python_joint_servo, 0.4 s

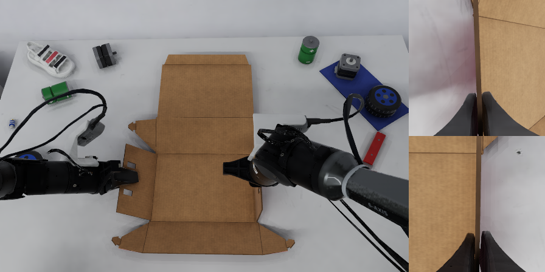R joints 43 100 -59 -15 42 52, 283 -87 62, 28 2 -96, -1 -100 -2, 2. L joints 7 102 -34 -82 51 68, 287 164 39, 27 -73 -63, -1 -66 75, 2. Camera 5 1 706, 49 2 -87, 1 -100 -2
right.servo_j([0.745, 1.738, -1.033, -0.254, 0.725, 0.912])
right.gripper.move(0.002)
left.servo_j([0.118, 1.783, -0.598, -1.439, 0.897, 1.188])
left.gripper.move(0.002)

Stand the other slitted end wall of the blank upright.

right.servo_j([0.745, 1.738, -1.033, -0.255, 0.725, 0.913])
right.gripper.move(0.000)
left.servo_j([-0.092, 1.621, -0.648, -1.196, 0.638, 0.777])
left.gripper.move(0.000)
